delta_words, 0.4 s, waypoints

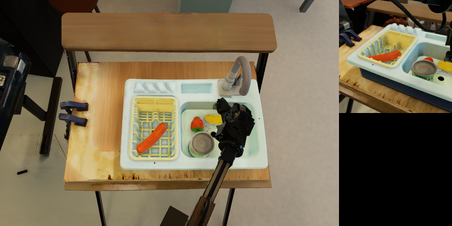R 160 687 239, -7 93 37, -24 -38 89, 45. Camera 766, 3 94 34, 100 -4 0

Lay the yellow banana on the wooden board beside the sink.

R right 17 down 18 near 4 tipnear 1 cw 1 open 1
